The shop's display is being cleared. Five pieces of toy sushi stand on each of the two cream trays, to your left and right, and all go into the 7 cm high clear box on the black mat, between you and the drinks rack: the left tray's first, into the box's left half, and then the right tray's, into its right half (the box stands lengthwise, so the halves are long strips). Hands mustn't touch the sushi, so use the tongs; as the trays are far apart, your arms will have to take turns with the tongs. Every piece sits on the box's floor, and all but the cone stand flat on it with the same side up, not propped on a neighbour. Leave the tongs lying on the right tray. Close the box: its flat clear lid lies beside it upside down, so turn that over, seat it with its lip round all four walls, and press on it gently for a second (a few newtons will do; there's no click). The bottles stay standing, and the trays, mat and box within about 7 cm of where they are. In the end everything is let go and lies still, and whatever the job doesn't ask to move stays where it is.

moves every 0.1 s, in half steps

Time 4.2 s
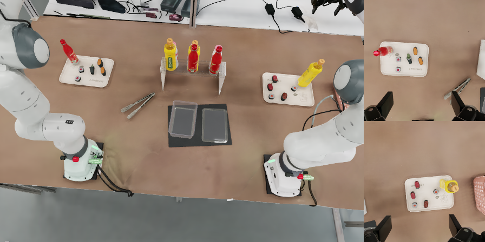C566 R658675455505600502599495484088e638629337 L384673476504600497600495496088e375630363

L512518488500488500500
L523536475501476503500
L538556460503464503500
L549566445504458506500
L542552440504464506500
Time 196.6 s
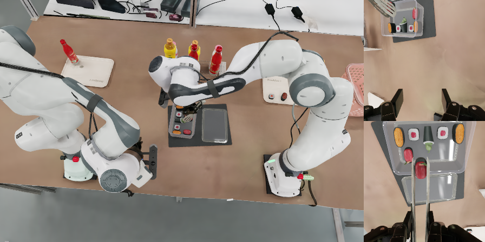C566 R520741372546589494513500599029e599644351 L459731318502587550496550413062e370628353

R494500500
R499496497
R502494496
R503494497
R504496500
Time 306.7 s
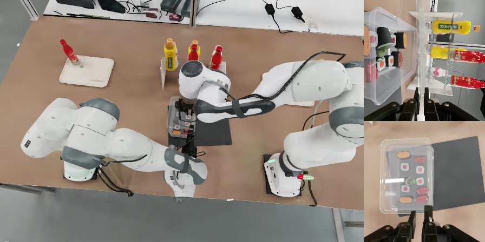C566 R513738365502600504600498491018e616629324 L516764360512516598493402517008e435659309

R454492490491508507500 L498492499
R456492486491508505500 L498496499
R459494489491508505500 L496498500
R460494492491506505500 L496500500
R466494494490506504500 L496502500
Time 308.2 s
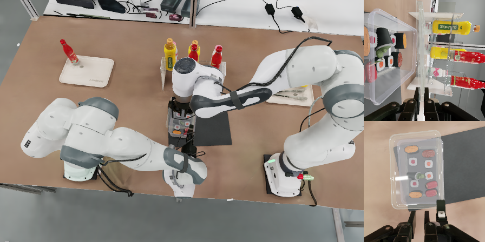C566 R505738364500600499599500487018e616632338 L516764360512517598493402518008e435658309

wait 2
R504498502
R504498502
R505498504
R505498504
R505498504
R505498504
R505498504 L502510496502502501492
R505498504 L502520494
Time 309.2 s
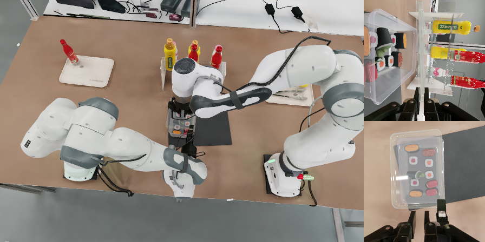C566 R505738363500600498599500487018e616632338 L516764360512517598493402518008e435658309

R505498504 L503530493502504501492
R503498503 L502538494
R504498502 L503542497
R504498502 L504544500
L506536502
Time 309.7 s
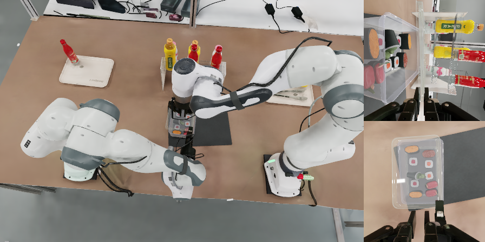C566 R505738364500600499599500487018e616632337 L515767358514518597495402519008e435659308

L508528501
L514520497
R503504499 L518516492
R503504499 L522516490
R503504499 L524516488
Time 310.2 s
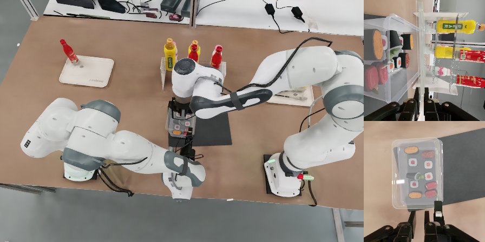C566 R506738364500600500599500487018e616632337 L515768358514518597495402519008e436660308

L525516487
L525518487
L521518491
R497500497 L518518492
R496500498 L516522494504500502492
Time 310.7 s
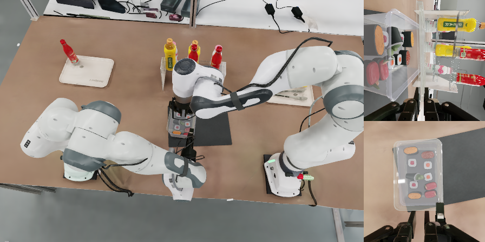C566 R506738364500600500599500487018e616632337 L516768357515518597495402519008e436660307

L516524494505500504492
L516528492503500508492
L518530492504500510492
L518532492504500510492
L518532492504500510492
L516530494505500509492
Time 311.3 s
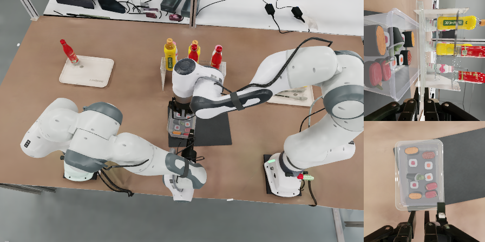C566 R506738364500600500599500487018e616632337 L517770356515518597499402518008e437662307

L515526495503500508492
L513524495504500506492
L513524495
L513522495
L513522495
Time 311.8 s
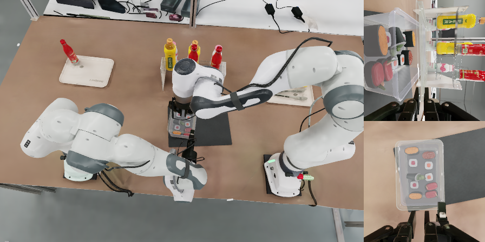C566 R506738364500600500599500487018e616632337 L517771356515517597501402517008e437663306

L510518496
L507512499
L504506500
hold
L498496504
